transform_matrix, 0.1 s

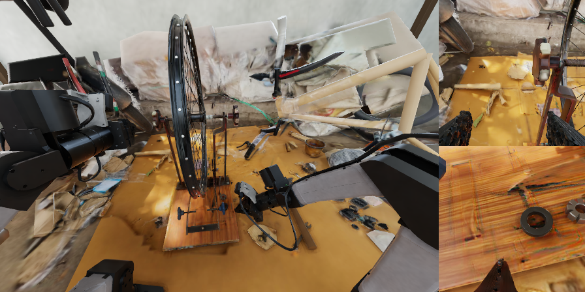R 257 -16 58, 7 79 -61, 99 -14 -7, 0. L 262 317 401, 97 15 -19, 16 -99 0, 57. Camera -85 6 556, 85 9 -52, 8 -100 -4
right matrix: 0.139 0.988 0.069 0.257 0.598 -0.139 0.789 -0.016 0.789 -0.069 -0.610 0.058; gripper: 0.000
left matrix: 0.183 0.156 0.971 0.262 0.032 -0.988 0.153 0.317 0.983 0.003 -0.186 0.401; gripper: 0.057

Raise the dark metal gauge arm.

right matrix: 0.021 1.000 -0.005 0.217 0.455 -0.005 0.891 -0.006 0.890 -0.021 -0.455 0.077
left matrix: 0.185 0.155 0.970 0.262 0.030 -0.988 0.152 0.317 0.982 0.001 -0.188 0.400; gripper: 0.056
